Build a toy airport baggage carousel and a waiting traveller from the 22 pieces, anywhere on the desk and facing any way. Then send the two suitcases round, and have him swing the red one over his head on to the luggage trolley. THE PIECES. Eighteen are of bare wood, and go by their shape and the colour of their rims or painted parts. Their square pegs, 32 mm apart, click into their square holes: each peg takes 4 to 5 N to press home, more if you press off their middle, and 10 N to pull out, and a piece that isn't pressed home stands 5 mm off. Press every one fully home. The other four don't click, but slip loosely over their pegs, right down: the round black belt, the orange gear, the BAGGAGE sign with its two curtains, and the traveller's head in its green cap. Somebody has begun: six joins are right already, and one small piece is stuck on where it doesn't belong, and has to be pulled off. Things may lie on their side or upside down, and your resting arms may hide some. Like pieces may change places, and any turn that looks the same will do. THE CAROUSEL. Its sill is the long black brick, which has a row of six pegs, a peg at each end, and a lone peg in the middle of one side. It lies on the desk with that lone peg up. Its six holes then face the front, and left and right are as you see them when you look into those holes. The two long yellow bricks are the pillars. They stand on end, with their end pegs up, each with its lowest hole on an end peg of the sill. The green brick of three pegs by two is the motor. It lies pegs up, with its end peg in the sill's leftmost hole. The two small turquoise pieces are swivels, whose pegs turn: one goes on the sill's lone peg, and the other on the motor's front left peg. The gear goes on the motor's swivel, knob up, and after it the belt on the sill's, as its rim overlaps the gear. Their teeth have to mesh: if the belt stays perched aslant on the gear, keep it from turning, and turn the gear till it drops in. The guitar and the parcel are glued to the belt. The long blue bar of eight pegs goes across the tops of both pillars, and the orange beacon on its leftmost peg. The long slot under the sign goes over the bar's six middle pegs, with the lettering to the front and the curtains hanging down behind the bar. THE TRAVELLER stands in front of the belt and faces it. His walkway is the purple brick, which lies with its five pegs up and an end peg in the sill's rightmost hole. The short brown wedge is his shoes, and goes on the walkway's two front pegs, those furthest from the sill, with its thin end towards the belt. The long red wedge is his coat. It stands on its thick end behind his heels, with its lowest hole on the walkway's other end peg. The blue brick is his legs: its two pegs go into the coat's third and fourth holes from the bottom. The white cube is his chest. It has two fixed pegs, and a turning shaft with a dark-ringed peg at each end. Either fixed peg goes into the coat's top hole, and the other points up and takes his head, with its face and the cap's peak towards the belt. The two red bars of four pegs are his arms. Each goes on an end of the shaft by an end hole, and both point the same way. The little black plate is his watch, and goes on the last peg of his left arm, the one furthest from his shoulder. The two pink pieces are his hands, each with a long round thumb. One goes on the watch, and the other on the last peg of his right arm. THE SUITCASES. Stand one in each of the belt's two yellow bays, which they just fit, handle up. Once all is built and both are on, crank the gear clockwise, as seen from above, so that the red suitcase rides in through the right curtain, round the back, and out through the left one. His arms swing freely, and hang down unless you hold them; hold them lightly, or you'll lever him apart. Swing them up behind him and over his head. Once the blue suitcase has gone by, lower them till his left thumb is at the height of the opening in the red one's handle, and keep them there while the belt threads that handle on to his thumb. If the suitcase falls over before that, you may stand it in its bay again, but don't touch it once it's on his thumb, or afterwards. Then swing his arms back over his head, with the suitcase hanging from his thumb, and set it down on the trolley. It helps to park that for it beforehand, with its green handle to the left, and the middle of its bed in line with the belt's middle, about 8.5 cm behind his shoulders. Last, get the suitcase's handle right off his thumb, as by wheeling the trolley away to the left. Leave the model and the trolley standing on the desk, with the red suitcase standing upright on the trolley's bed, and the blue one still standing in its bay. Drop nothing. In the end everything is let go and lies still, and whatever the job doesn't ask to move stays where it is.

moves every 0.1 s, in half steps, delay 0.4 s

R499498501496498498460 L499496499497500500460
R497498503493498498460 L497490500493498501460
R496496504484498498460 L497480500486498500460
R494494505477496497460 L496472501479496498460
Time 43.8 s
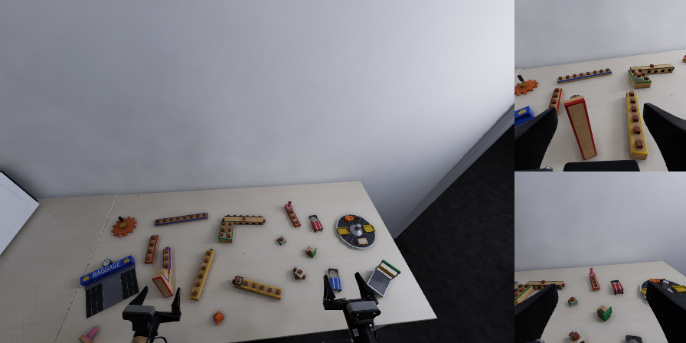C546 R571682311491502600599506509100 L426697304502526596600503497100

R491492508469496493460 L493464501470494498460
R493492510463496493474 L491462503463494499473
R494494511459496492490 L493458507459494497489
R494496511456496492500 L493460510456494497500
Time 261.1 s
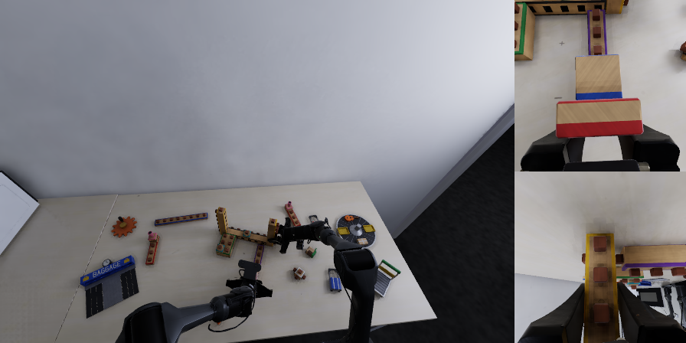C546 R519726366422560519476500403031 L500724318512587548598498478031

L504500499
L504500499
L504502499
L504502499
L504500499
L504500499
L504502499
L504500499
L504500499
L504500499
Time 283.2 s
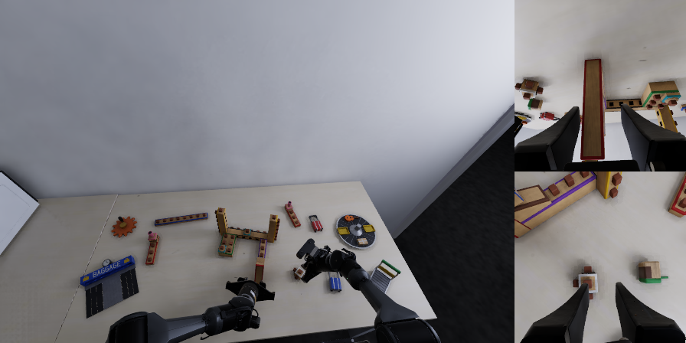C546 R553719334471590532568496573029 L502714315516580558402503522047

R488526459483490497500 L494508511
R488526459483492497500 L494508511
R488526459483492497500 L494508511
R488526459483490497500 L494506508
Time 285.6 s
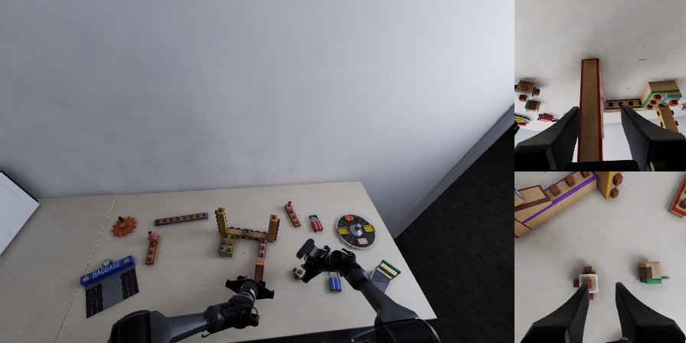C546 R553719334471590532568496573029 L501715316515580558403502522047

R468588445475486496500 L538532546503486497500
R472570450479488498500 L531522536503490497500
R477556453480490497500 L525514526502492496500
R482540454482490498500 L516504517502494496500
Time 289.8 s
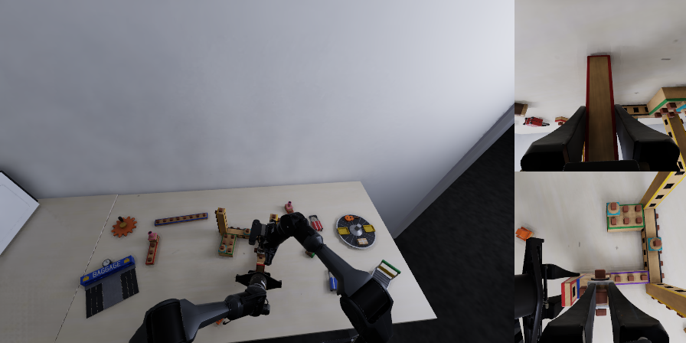C546 R506696338461592506516501599013 L507723325510580559401502514031

R503536459489494488490
R503530462490494490490
R504526463490494490490
R504524463490494490490
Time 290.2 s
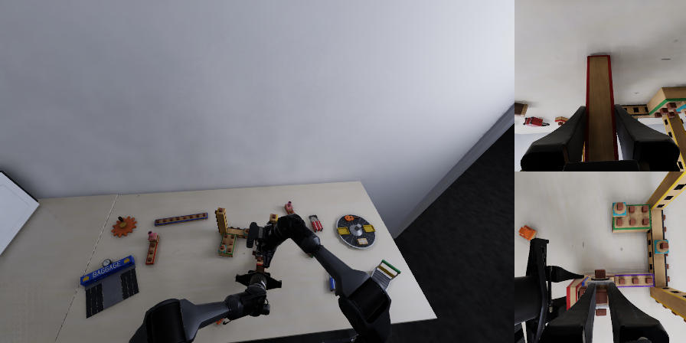C546 R505698336462592504514502599013 L507723325510580559401502514031

R504522463490494490490
R504522463490494490490
R504522463490494490490
R502522465490494490490
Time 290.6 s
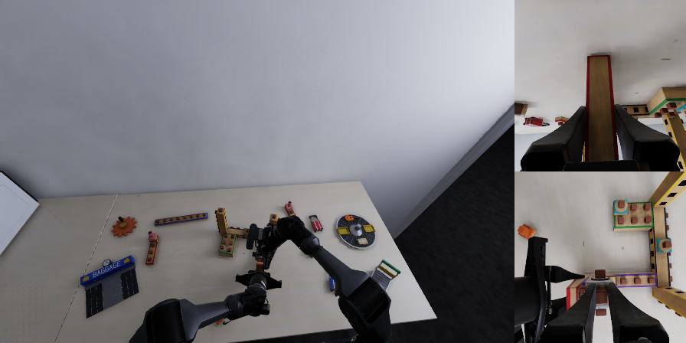C546 R505699336462593504514501599013 L507723325510580559401502514031

R504518469490494490490
R505516468490494490490
R505516468490494490490
R505516468490494490490
R504516469490494490490
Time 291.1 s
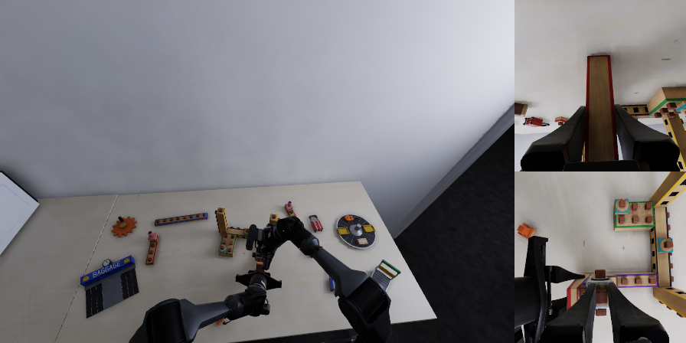C546 R505700336463593504514501599013 L507723325509580559401502514031

R504516469490494490490
R504514472490494493490
R504514472490494493490
R504514472490494493490
R504516472490496493490
R504514472490494493490
R504514472490494493490
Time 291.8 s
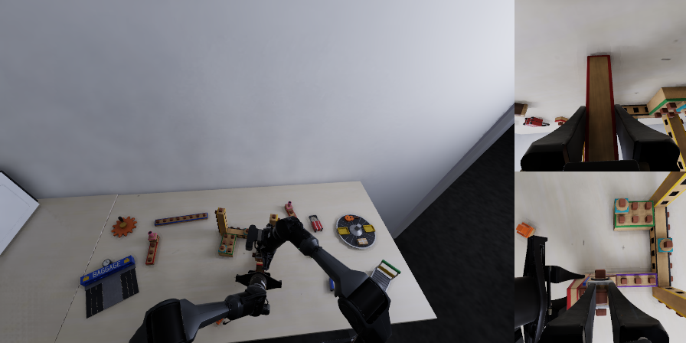C546 R505700336463593505514501599013 L507723325509580559401502514031

R504514472490494493490
R504514472490494493490
R504514472490496493490
R504514472490496493490
R504514472490494493490
R508516476490494493490
R513516479490494493490
R516516482490496493490
R520516486490496493490
R519516485490496493490
R516516485490496493490
R513516485492498494490
R510514485492498494490
R510514485492498494490
R510514485492498494490
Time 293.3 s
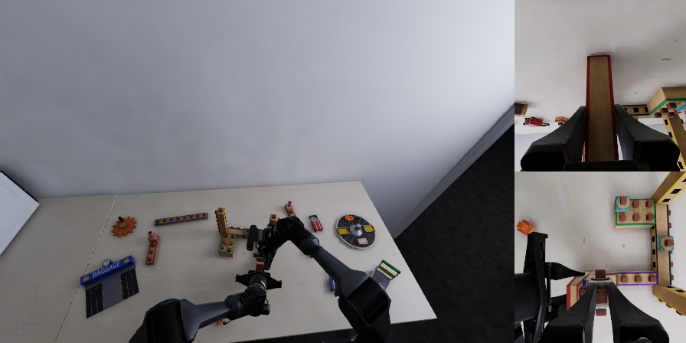C546 R506700336464593504513501599013 L507723325510580559401502514031

R510514485492498494490
R510514485492498494490
R509514486492498494490
R506512486493498496490
R505510487493498496490
R505510487493498496490
R506512489493498496490
R506510489493498496490
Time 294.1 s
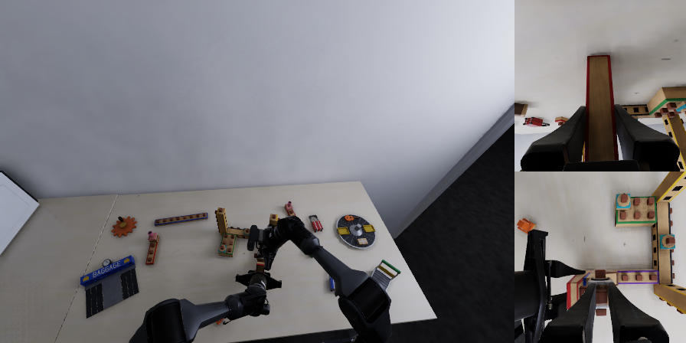C546 R507700335465593503513502599013 L508723325510580559401502514031

R505510487493498496490
R506512489493498496490
R506510489493498496490
R505510487493498496490
R506512489493498496490
R506510489493498496490
R506510489493498496490
R505510487493498496490
R505512487493498496490
R506512489493498496490
R505510487493498496490
R505510487493498496490
R507510493496498498490
R508508500497498500490
R510506505501500501490
R508506503
R507506504
R506506503
R506506503
R507506502
R507506502
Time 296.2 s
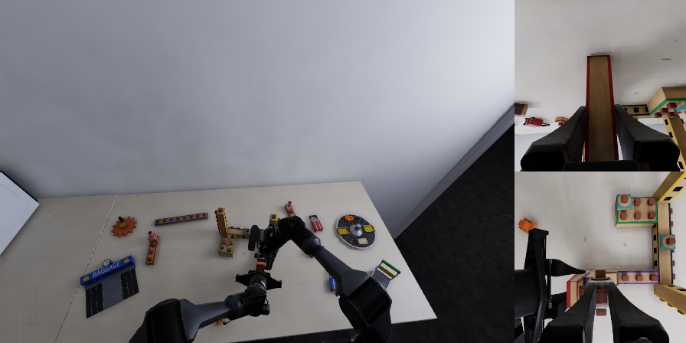C546 R507700335463593502512502599013 L508723325510580559401502514031

R506506503
R506506503
R507506502
R506506503
R506506503
R507506502
R506506503
R506506503
R506506503
R506506503
R506506503
R507506502
R507506502
R506506500
R506506500
R506506500
R506506500
R506506500
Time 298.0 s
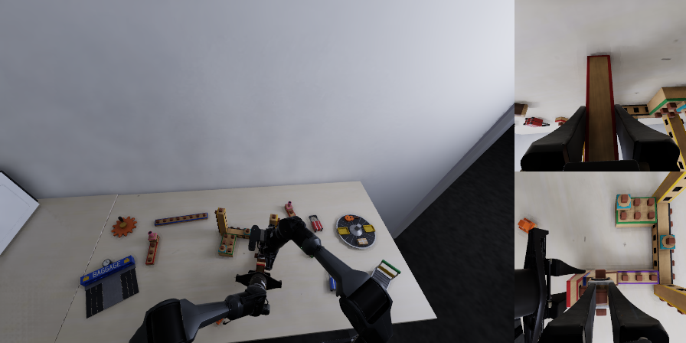C546 R507700335463593503513502599013 L508723325510580559401502514031

R504506502
R503506506 L501500499
R504506510 L504500499499498499490
R503506509
R501506510
R500506508
R500506508
R500506508
R500506508
R500506508
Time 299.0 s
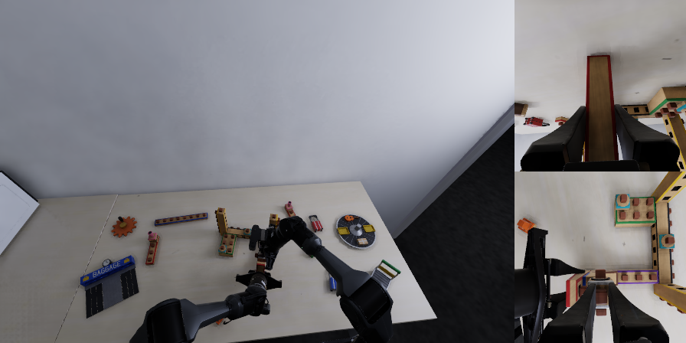C546 R508700336463593503513502599013 L508723325509580559401502514031

R500506506
R500506508
R501506513 L503502497
R500506511
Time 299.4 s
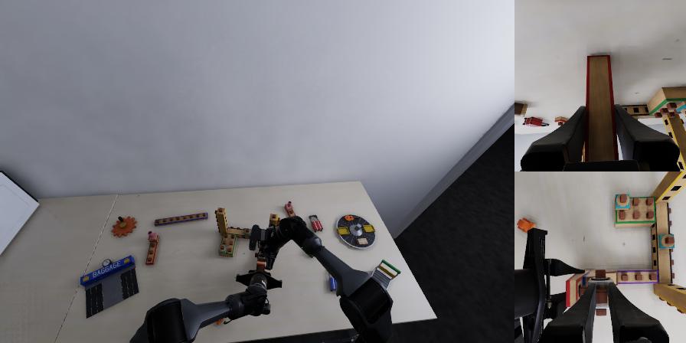C546 R508700336463593503513502599013 L508723326509580559401502513031

R500506511
R501506510
R501506510
R501506510
R501506510
R501506510
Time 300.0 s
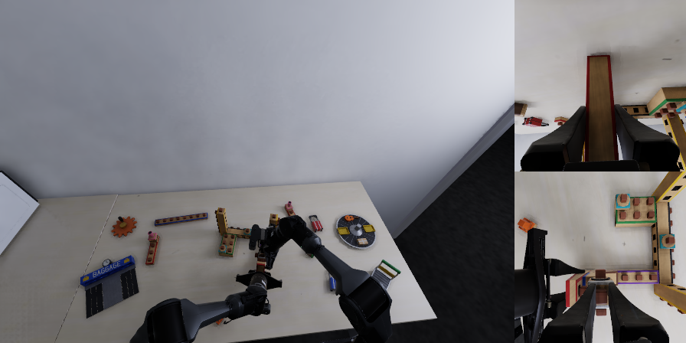C546 R508700336463593502512503599013 L508723326509580559401502513031

R501506510
R498506504 L503500500
R497506497 L503500497
R496508493 L504498496
R493508487 L504498496
R495508489 L504500496
R493508490 L504500496
R495508491 L504498496
R495508491 L504498496
R495508491 L504498496
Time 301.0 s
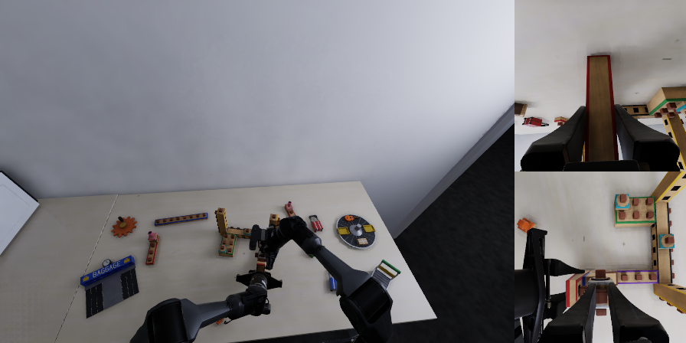C546 R508700336463593503513502599013 L508723326509580559401502513031

R495508491 L504498496
R495508491 L504498496
R495508491 L504500496
R495508491 L503500497
R495508491 L503500497
R492502491 L504500496
R489498488500500500490 L504500496
R486492488 L504500496
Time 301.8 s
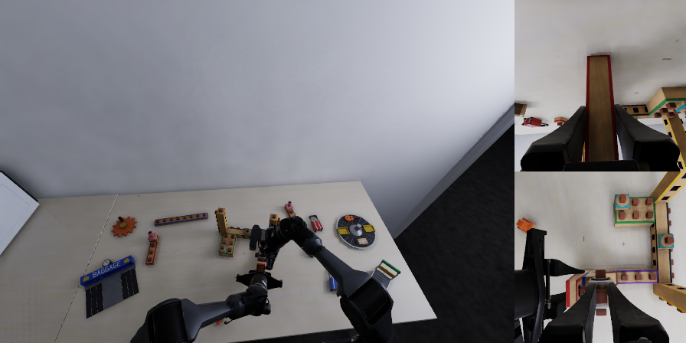C546 R508700336463593503513502599013 L508723326509580559401501513031

R486494488 L504500496
R486494488 L504500496
R486494491 L504500496
R486494491 L503500497
R486494491 L503500497
R486494491 L503500497
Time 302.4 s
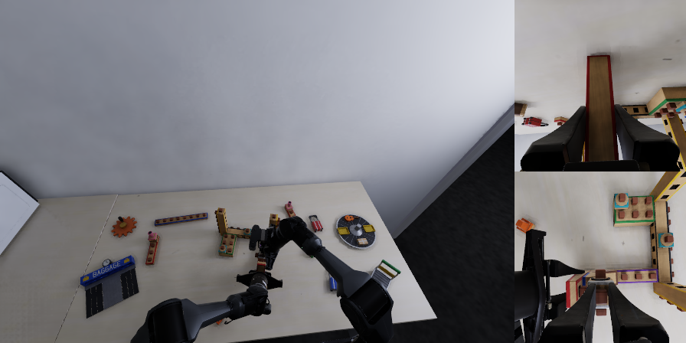C546 R508700336463593504514502599013 L508723326509580559401501512031

R486494491 L503500497
R487494493 L503500497
R489494494 L503500497
R492494494
R492494497
R492494497
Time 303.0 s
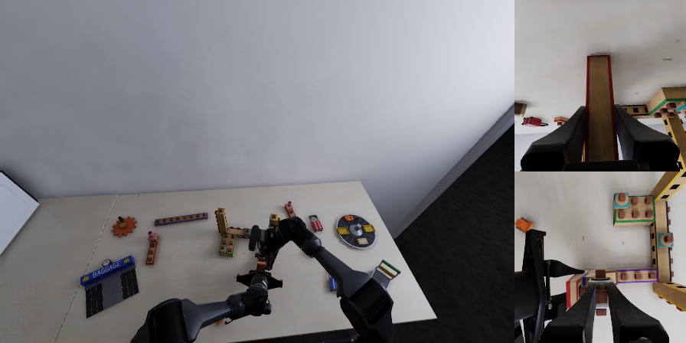C546 R507700335464593504513501599013 L508723326508580560401502512031

R492494497
R492494497
R492494497
R492494497
R492496497
R493496498
R497498503501498504490
R500498506500498506490
R504500510500498506490
R507502513500500506490
R511504517500502506490
R508504517500502506490
R507504516
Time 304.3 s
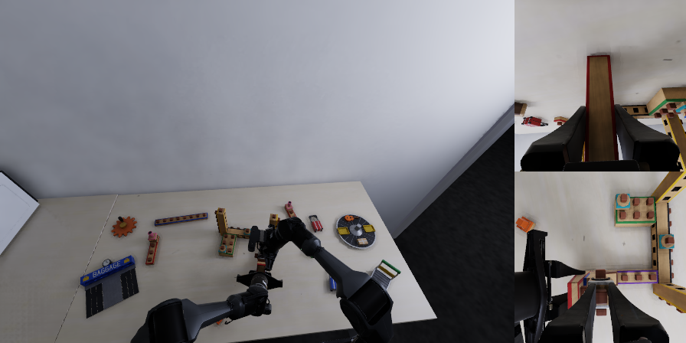C546 R507700335464593504512501599013 L508723325509580560401502512031

R508504514
R508504514
R508504514
R508504514
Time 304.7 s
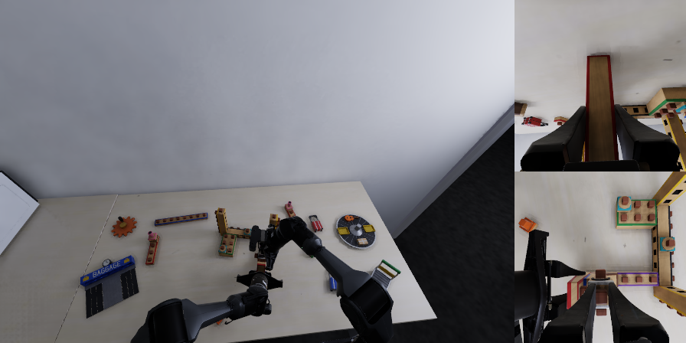C546 R507700335462592503510502599013 L508723325509580560401502512031

R508504514
R508504514
R510504513
R508504512
R507504510
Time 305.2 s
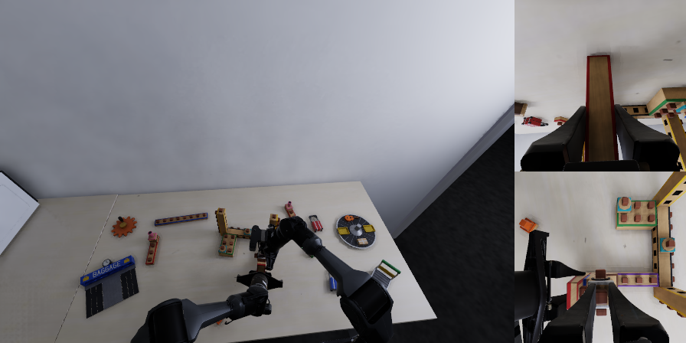C546 R507700336461592502511502599013 L508723325509580559401502512031

R505504509
R505504509
R505504509
R505504509
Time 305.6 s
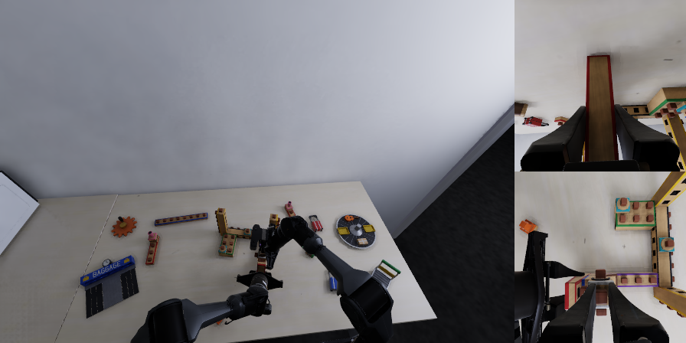C546 R508700336460592503512502599013 L508723325509580559401502512031

R504504507
R504504504
R504502504
R504502504
R506500500503500494490 L501500499
R504496496504500493490 L504500499499498499490
R504496496504500493490 L504500499
R504496496503500494490 L504500499
R504496496
R504496496
R503496497
R503496497
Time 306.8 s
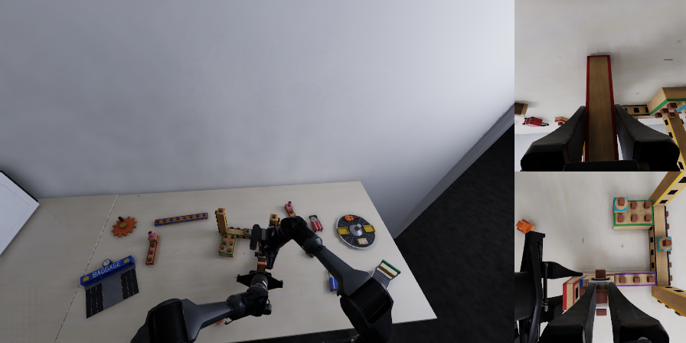C546 R508700337461592504512501599013 L508723325509580559401502513031

R502496496
R502496496
R504494499
R508494500 L504500499
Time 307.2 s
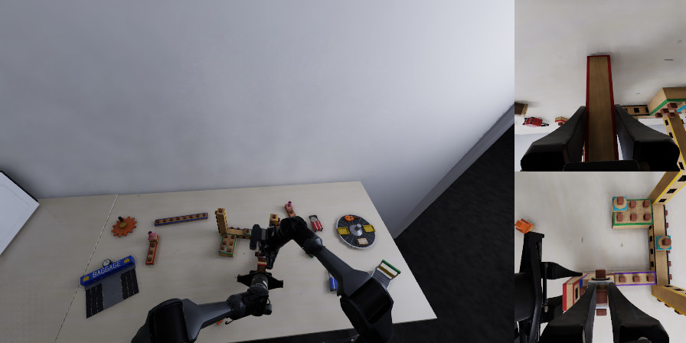C546 R508700337462592504513501599013 L509723325509580559401502512031

R508494500
R508494500
R508494500
R507494499
R507494499
R507494499
R507494499
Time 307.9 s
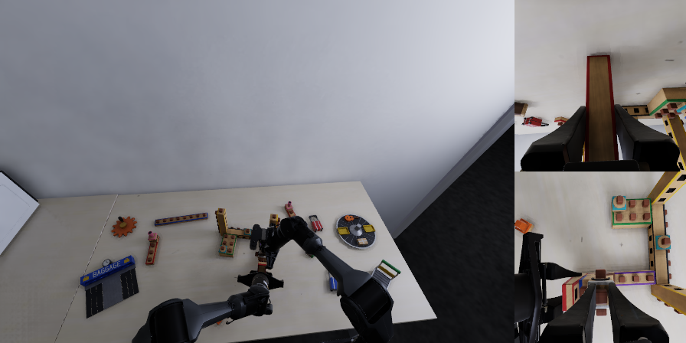C546 R508700337462592504513501599013 L509723325508580559401502511031

R507494499
R506494500
R504494499
R501496499
R500496497
R500496497
R500496497
R500496497
